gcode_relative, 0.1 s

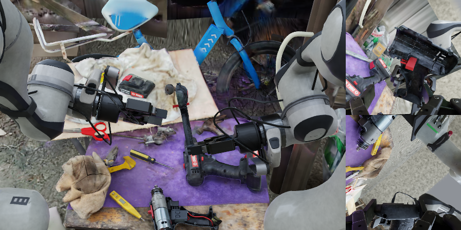R 334 -61 200, -19 96 -18, -76 -3 65, 70. L 400 19 240, 3 -97 -24, -53 -22 82, 80. Camera -317 -59 913, 74 6 -68, 7 -100 0

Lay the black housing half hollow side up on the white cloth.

T1 G91 G1 X2.2 Y2.1 Z0.2 A1.0 B0.4 C-0.6 S29.7
T2 G91 G1 X-1.5 Y-2.6 Z0.5 A-0.9 B-0.7 C-0.3 S79.7
